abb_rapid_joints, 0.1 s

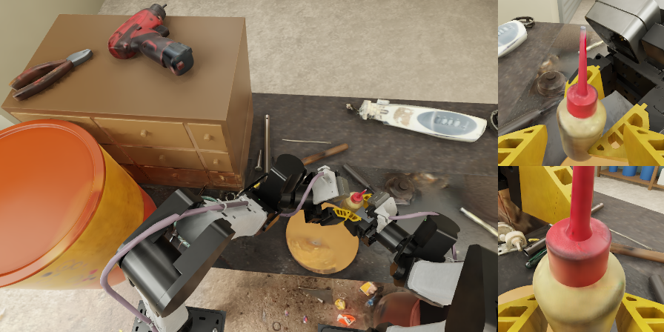R joints -23 99 16 46 -61 -35, 308 -180 139, 69 66 -28, 70 -72 2, 41. L joints -35 110 48 36 44 17, 304 -145 181, 13 -94 -32, -99 -14 2, 53. Camera 69 8 811, 43 11 -89, 12 -99 -7
T_ROB_R: MoveAbsJ [-22.8,98.9,15.6,45.5,-61.2,-35.4], vmax, fine, tool0;
T_ROB_R: g_MoveTo 41.3;
T_ROB_L: MoveAbsJ [-35.4,110.2,48.1,36.2,44.2,16.8], vmax, fine, tool0;
T_ROB_L: g_MoveTo 53.5;

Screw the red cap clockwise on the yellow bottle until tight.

T_ROB_R: MoveAbsJ [-22.2,98.6,14.9,45.4,-60.4,-33.9], vmax, fine, tool0;
T_ROB_R: g_MoveTo 31.0;
T_ROB_L: MoveAbsJ [-35.7,108.1,46.7,36.9,42.2,14.6], vmax, fine, tool0;
T_ROB_L: g_MoveTo 54.2;
